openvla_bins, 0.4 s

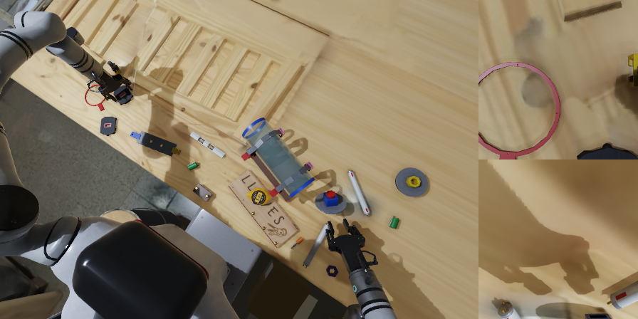R 268 180 658, -4 -58 81, -98 17 7, 36. L -416 -236 856, 10 19 98, 81 -59 3, 64. Camera 763, -10 -20 -97

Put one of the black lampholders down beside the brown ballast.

128 128 128 128 128 128 147 127 128 128 128 127 127 44
